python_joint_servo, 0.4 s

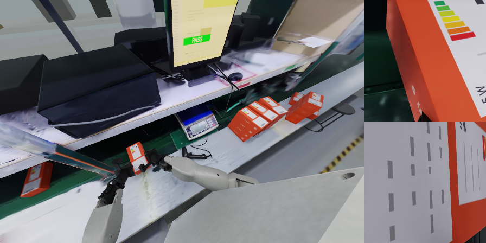R joints -1 -12 43 97 65 -18 26, 509 124 90, 73 48 -49, 55 1 83, 30. L joints -17 33 -10 -109 41 30 1, 500 229 91, 73 -38 -57, -29 -93 23, 0. Torso joints -217. Base. Head -29 54. Camera 181 23 791, 52 -29 -81, -49 -87 0
right.servo_j([-0.026, -0.205, 0.748, 1.698, 1.143, -0.322, 0.449])
right.gripper.move(0.030)
left.servo_j([-0.291, 0.583, -0.174, -1.895, 0.715, 0.522, 0.017])
left.gripper.move(0.000)
torso.move(-0.217)
base.move(0.000, 0.000, 0.000)
head.move(-0.503, 0.944)

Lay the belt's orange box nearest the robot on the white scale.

right.servo_j([0.053, -0.277, 0.724, 1.819, 1.142, -0.352, 0.450])
left.servo_j([-0.320, 0.585, -0.209, -1.966, 0.700, 0.527, 0.004])
